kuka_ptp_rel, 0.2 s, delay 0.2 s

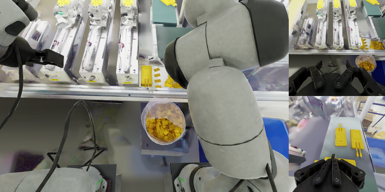R joints -147 -49 120 -83 6 124 71, 714 -491 263, 3 -61 -79, -100 -6 1, 0. L joints 4 -63 5 -162 3 126 8, 349 290 381, 46 1 -89, -3 -100 -3, 88. Camera 49 0 719, 48 -3 -88, -2 -100 2

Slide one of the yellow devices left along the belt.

R: PTP_REL {A1 -0.55, A2 -1.85, A3 0.17, A4 -0.21, A5 1.75, A6 1.63, A7 -0.67}
R: GRIP(0.4)
